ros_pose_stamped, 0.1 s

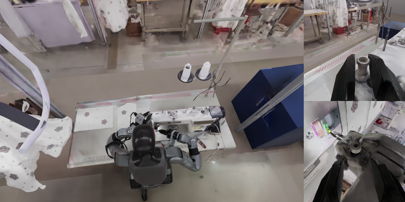R 182 -98 149, 48 74 -47, -2 55 84, 34. L 272 -29 247, 70 -71 -4, -71 -70 0, 17. Camera -191 -16 1169, 52 -3 -85, -7 -100 -1
right_pose: {position: {x: 0.1820, y: -0.0980, z: 0.1486}, orientation: {x: 0.109, y: 0.850, z: 0.464, w: 0.224}}
right_gripper: {position: 0.0342}
left_pose: {position: {x: 0.2725, y: -0.0285, z: 0.2466}, orientation: {x: 0.666, y: -0.280, z: 0.638, w: 0.266}}
left_gripper: {position: 0.0170}

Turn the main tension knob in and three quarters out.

right_pose: {position: {x: 0.1788, y: -0.0952, z: 0.1457}, orientation: {x: 0.106, y: 0.853, z: 0.463, w: 0.218}}
right_gripper: {position: 0.0351}
left_gripper: {position: 0.0106}
